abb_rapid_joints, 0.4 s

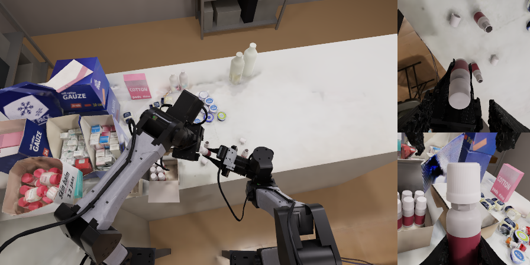R joints 7 93 29 52 -60 -26, 330 -42 157, 39 92 -12, 90 -34 27, 21. L joints -32 103 107 -74 12 -112, 320 -11 231, 17 -34 -93, 95 -18 24, 49. Camera 52 -23 878, 44 1 -90, 3 -100 0
T_ROB_R: MoveAbsJ [7.1,93.3,28.7,52.2,-59.9,-26.4], vmax, fine, tool0;
T_ROB_R: g_MoveTo 21.3;
T_ROB_L: MoveAbsJ [-32.4,103.0,106.7,-74.3,11.5,-111.7], vmax, fine, tool0;
T_ROB_L: g_MoveTo 48.8;

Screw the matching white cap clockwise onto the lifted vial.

T_ROB_R: g_MoveTo 12.8;
T_ROB_L: MoveAbsJ [-31.7,103.2,108.1,-75.5,13.2,-112.6], vmax, fine, tool0;
T_ROB_L: g_MoveTo 50.1;
